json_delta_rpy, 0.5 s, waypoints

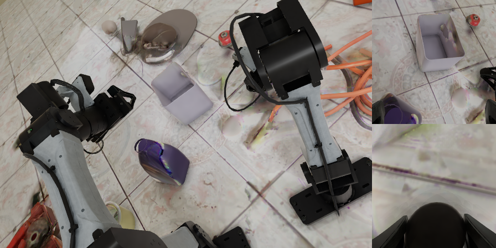R 398 -168 28, 56 39 -73, 52 -85 -6, 49. L 306 154 307, 69 -28 -67, -12 -95 28, 88. Camera -225 -83 708, 67 18 -72, -29 -83 -48

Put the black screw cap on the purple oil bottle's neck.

{"right": {"position": {"x": -19.3, "y": 54.5, "z": 34.6}, "rotation": {"roll": 16.5, "pitch": 16.9, "yaw": 0.6}, "grip": 0.21}, "left": {"position": {"x": 2.6, "y": -41.5, "z": 17.0}, "rotation": {"roll": -12.2, "pitch": -13.3, "yaw": -6.7}, "grip": 0.81}}
